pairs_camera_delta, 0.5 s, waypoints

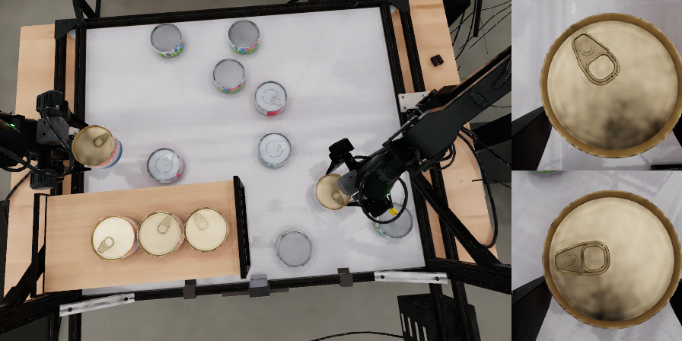R 200 40 730, -39 39 84, -51 -85 15, 79. L -346 -46 623, 47 13 87, 5 98 -17, 78. Camera 789, -1 -18 -98

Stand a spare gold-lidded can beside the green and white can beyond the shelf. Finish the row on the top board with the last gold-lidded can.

R: position x=+8 y=+102 z=-11 rotation rx=-0.1 ry=-2.4 rz=-11.8 grip=-41 | L: position x=-39 y=+130 z=-54 rotation rx=+0.0 ry=+3.3 rz=+19.4 grip=-41
